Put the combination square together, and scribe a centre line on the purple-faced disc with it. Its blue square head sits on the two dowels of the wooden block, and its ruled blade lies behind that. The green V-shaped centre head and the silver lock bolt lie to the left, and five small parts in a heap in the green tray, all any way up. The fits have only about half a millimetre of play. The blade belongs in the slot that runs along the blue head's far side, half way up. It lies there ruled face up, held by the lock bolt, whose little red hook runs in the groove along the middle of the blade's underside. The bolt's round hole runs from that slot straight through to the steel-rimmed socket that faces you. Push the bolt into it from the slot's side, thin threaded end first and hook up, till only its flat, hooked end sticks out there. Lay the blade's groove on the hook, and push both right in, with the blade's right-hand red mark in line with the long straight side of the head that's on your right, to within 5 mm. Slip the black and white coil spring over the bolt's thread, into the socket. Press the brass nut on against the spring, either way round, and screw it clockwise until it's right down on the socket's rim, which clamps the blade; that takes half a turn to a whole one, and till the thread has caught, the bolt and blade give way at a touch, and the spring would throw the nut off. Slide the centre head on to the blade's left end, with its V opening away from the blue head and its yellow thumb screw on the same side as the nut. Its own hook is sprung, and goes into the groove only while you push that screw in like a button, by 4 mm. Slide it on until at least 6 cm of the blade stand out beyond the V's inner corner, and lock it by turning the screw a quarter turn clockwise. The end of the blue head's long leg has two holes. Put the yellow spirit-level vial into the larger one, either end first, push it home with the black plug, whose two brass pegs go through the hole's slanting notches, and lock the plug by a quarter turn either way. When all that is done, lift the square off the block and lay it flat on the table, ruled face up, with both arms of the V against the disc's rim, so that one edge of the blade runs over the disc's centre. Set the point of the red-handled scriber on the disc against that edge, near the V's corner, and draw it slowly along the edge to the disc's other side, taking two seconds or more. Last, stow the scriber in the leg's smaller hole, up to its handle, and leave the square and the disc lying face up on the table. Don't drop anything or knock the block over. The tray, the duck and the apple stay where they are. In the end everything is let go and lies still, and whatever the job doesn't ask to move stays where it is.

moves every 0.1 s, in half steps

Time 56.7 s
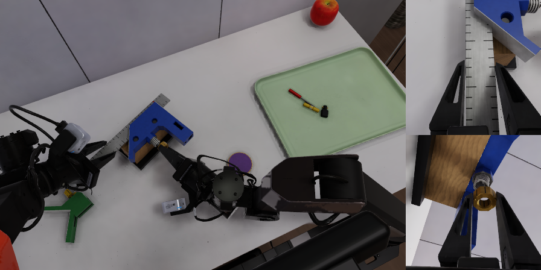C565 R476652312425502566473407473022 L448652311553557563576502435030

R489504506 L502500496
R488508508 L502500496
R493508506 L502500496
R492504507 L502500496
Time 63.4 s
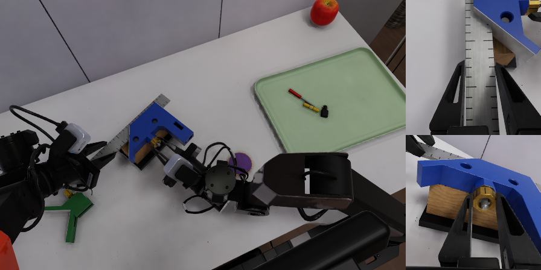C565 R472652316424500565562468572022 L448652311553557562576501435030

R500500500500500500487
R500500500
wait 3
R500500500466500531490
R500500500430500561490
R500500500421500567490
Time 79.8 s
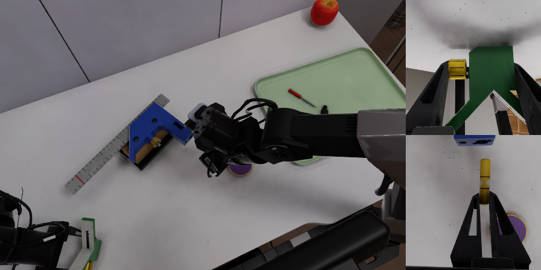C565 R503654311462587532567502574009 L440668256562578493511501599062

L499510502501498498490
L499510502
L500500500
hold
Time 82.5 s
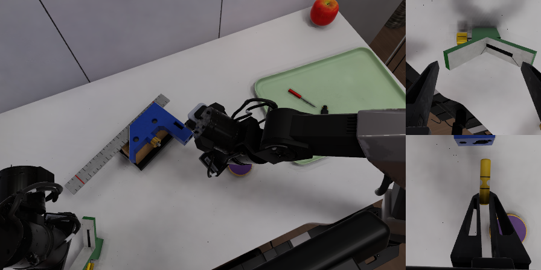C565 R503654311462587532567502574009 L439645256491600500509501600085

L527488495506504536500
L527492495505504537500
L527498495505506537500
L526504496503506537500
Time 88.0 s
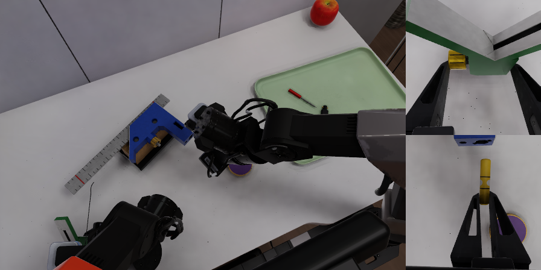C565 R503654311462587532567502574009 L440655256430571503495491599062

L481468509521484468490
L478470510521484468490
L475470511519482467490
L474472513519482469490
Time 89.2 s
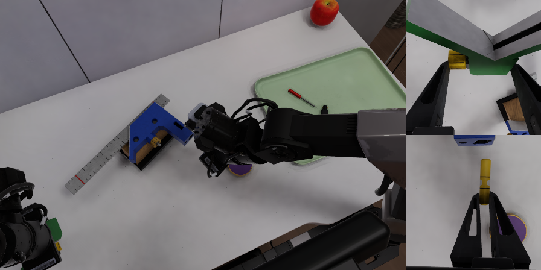C565 R503654311462587532567502574009 L427647263488598515450481584062

L480500519512482470490
L484502521512484468490
L486504522512484468490
L491506524512482470490
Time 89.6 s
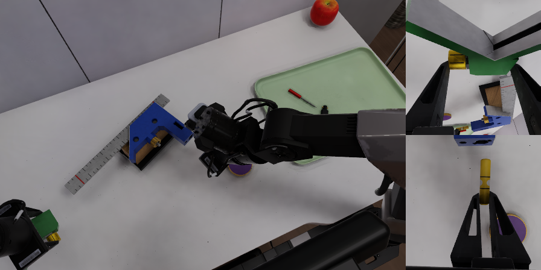C565 R503654311462587532567502574009 L425647267509597524437487576062

L494508528513482471490
L501510527512482468490
L505514527512482468490
L510514522507488479490
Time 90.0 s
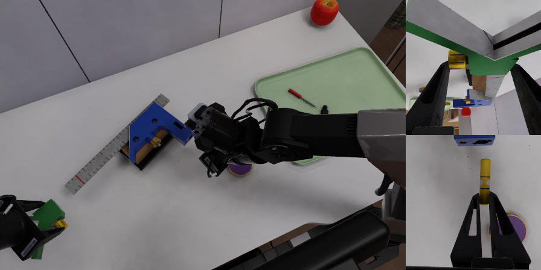C565 R503654311462587532567502574009 L426649273525591534426495567062

L512514517503496488490
L513508515503498493490
L513506515502498495490
L512504512502498495490
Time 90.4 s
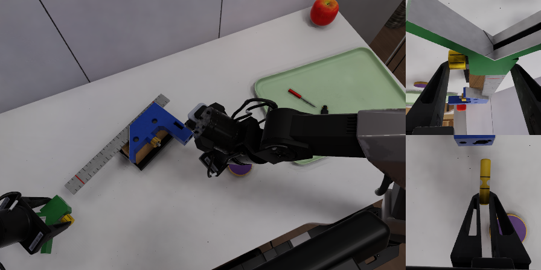C565 R503654311462587532567502574009 L428651276529588537424498565062

L512504512
L510506511502500495490
L510504511
L506504507
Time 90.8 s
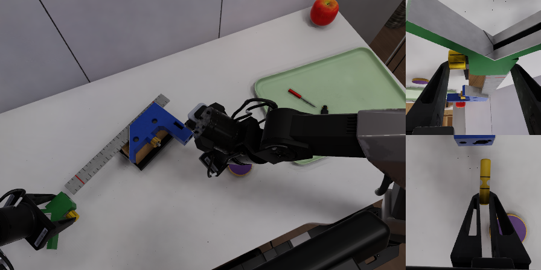C565 R503654311462587532567502574009 L429652277531587538424499565062

L503502503
hold
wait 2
L506496507
L508496510
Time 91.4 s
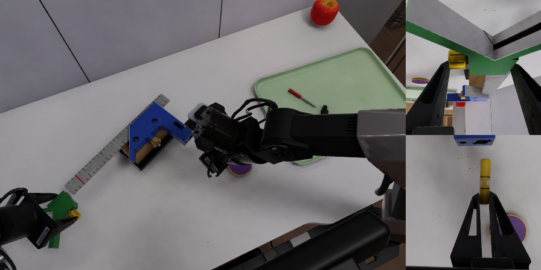C565 R503654311462587532567502574009 L430652278532587537424500565062

L507496508
L502496505
L500496504
hold
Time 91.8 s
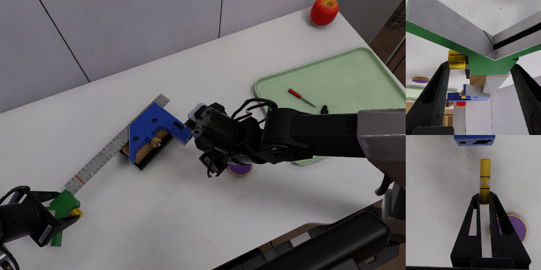C565 R503654311462587532567502574009 L431652279532587537424500565062

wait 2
L501498503
L503496503501500498490
L502496505500500500490
L502496505
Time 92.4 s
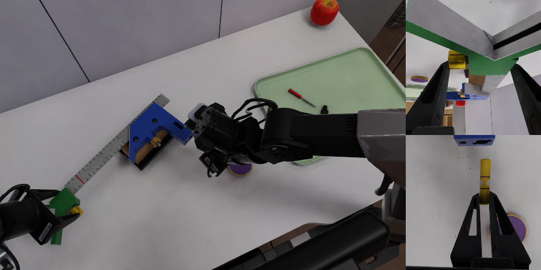C565 R503654311462587532567502574009 L431651279531587538424500565062

L503500508
L504502511
L506502511
L504500511
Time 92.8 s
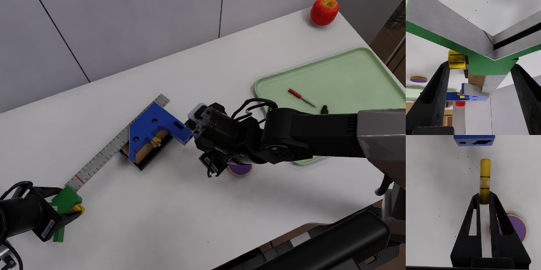C565 R503654311462587532567502574009 L432651281532587537424500565062

L504500511
L507500510
L506500507
L505498502
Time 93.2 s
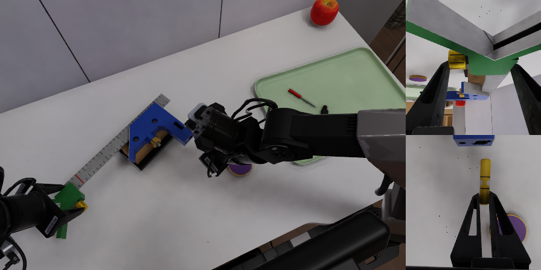C565 R503654311462587532567502574009 L433651282532587537424500565062

L505498502
L505500502
L507500508
L508502510
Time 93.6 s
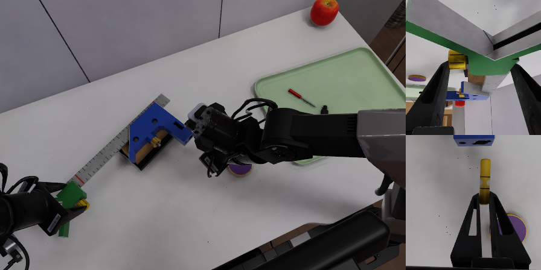C565 R503654311462587532567502574009 L434651283532587537424500565062

L508502510
L508500510
L508500510
L507500510
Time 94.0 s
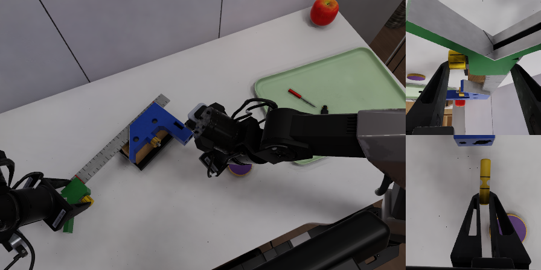C565 R503654311462587532567502574009 L436651285532587537424500565062

L508500510
L509500513
L508500510
L507500510
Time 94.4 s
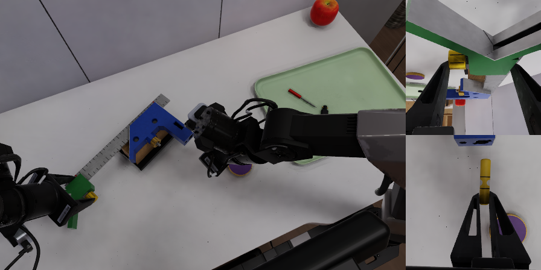C565 R503654311462587532567502574009 L438651287532587538424500565062

L508498510
L508498510
L508500510
L509500513
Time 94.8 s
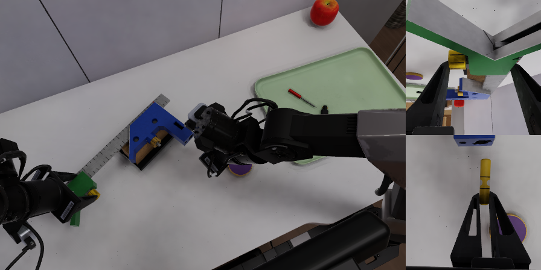C565 R503654311462587532567502574009 L439651289531587537424500564062

L509500513
L508500510
L508500512
L508500510
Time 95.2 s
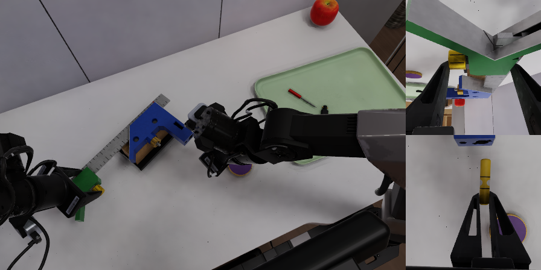C565 R503654311462587532567502574009 L441651291532587537424500565062

L507500510
L508500510
L508500510
L508500510
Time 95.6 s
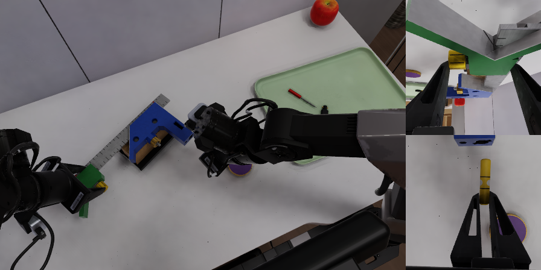C565 R503654311462587532567502574009 L442651293532587538424500565062

L508500510
L508500510
L508500510
L508500512
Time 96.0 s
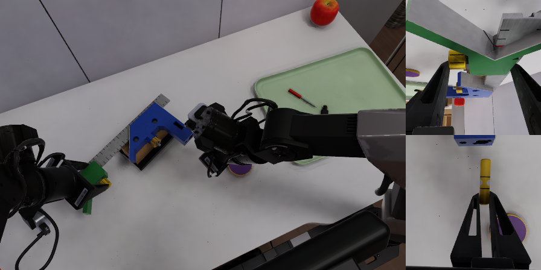C565 R503654311462587532567502574010 L444651295532587538424500565062

L508498510
L508500510
L508500510
L508500510
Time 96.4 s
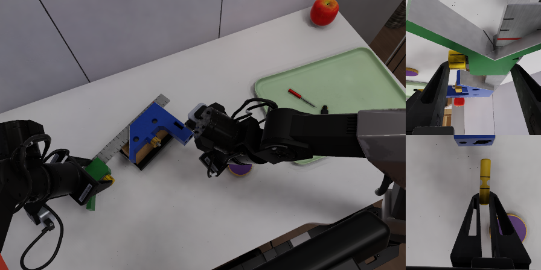C565 R503654311462587532567502574010 L445651296532587537424500565062

L508500510
L509500513
L507500510
L507500510
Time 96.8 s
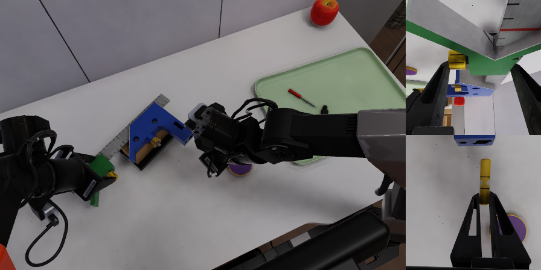C565 R503654311462587532567502574010 L447651298532587538424500565062

L508498510
L508500510
L508500510
L509500513
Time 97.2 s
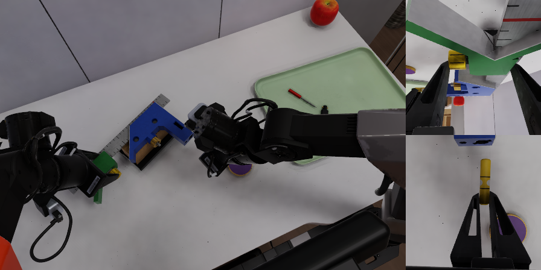C565 R503654311462587532567502574010 L449651300532587538424500565062

L508500510
L504500506
hold
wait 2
R493498501501498498491
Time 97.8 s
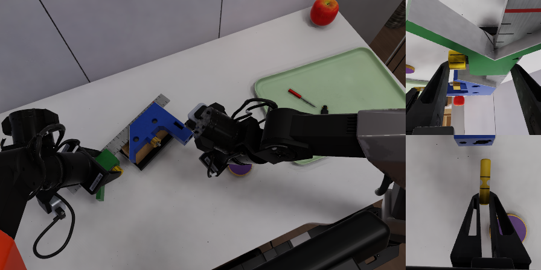C565 R503654311462587532567502574010 L449651301532587538424500565062

R488494501
R488494503501496498491
R493502501
R497504501
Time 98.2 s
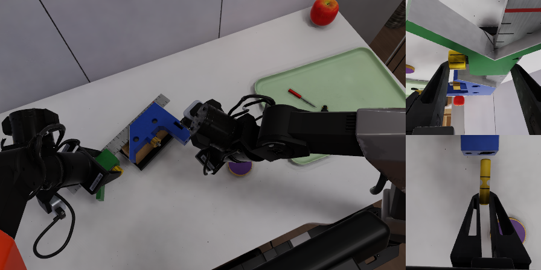C565 R501652312462586532566501575010 L449651301532587538424500565062

R500504500
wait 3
R503504499
R503506499
hold
hold
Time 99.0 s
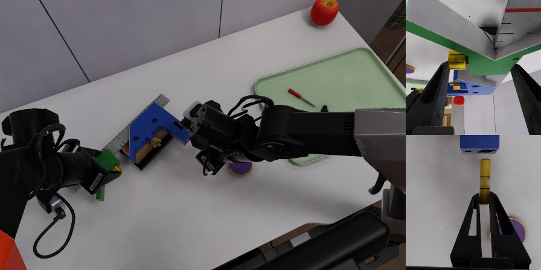C565 R501653311462587532566501575010 L449651301532587538424500565062

hold
hold
R496498505501502503491
R492498507501504503491
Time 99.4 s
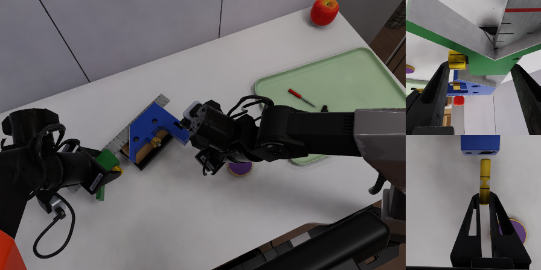C565 R501653312462586533566501575010 L449651301532587538424500565062

R495500506497502501491
R501506503497502497491
R499504502
R498502505
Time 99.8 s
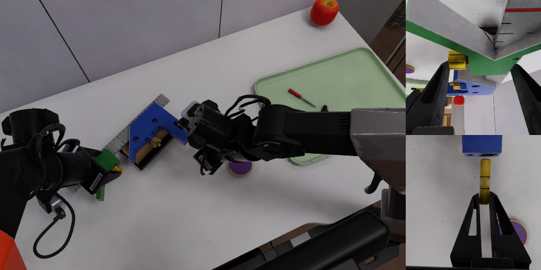C565 R500653312462587532566501575010 L449651301532587538424500565062

R491502509
R491502511
R492504514
R491502516
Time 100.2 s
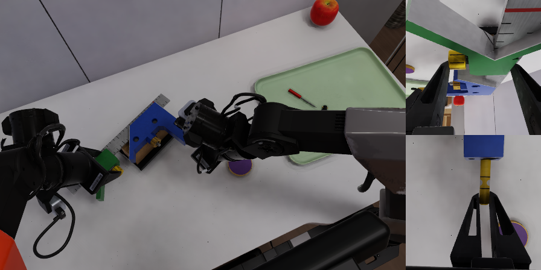C565 R499653312464588531566501575010 L449651301532587538424500565062

R500500500500500500491
hold
hold
R498498504
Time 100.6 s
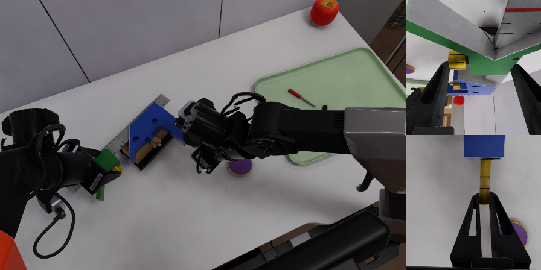C565 R499654312464588531566501575010 L449651301532587538424500565062

R498498505
R497498503
hold
R502496505
R505492509501496503491
R505492509
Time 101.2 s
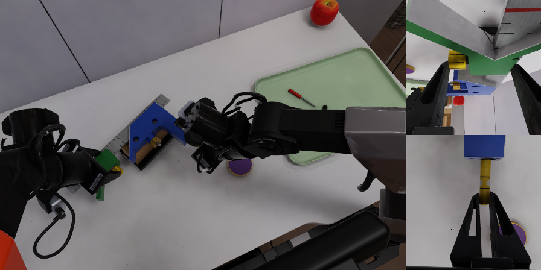C565 R499654312463588530564501576010 L449651301532587538424500565062

R499492513
R492496512
R489498515
R485498518
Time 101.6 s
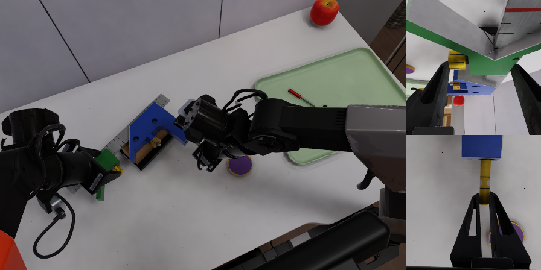C565 R499653313464588529564501577010 L449651301532587538424500565062

R482496520
R500500500500500500491
R500500500
hold
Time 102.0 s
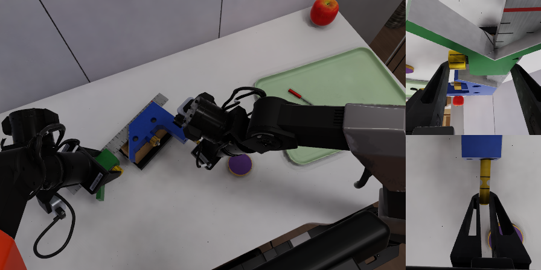C565 R499653313464588530564501577010 L449651301532587538424500564062

hold
hold
R501498503502498501491
R505496504503498503491
R499496506
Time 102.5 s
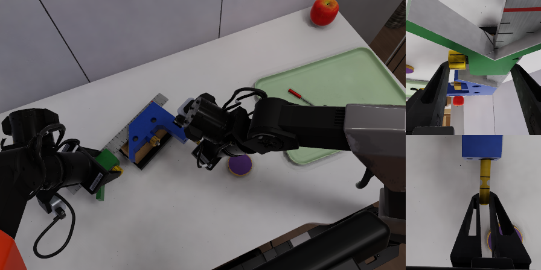C565 R499653314463588530563500578010 L449651301532587538424500564062

R493498510
R492500512
R487498514
R500500500500500500491
